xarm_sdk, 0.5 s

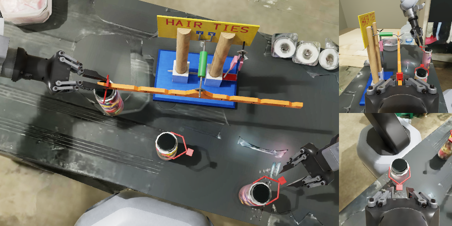R 296 -268 167, -33 34 -88, 71 71 0, 31. L 383 182 265, 14 -90 -41, -99 -16 1, 15. Camera 165 -23 1134, 21 6 -98, 26 -97 0
right.set_servo_cartesian([296.4, -267.6, 166.8, 179.8, -28.3, 135.2])
right.set_gripper_position(296)
left.set_servo_cartesian([383.4, 182.0, 264.6, 178.7, -65.7, -79.9])
left.set_gripper_position(143)

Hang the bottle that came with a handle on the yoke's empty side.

right.set_servo_cartesian([292.4, -265.3, 156.2, 180.2, -28.0, 135.0])
right.set_gripper_position(0)
left.set_servo_cartesian([383.5, 182.0, 264.8, 178.6, -65.8, -79.7])
left.set_gripper_position(0)
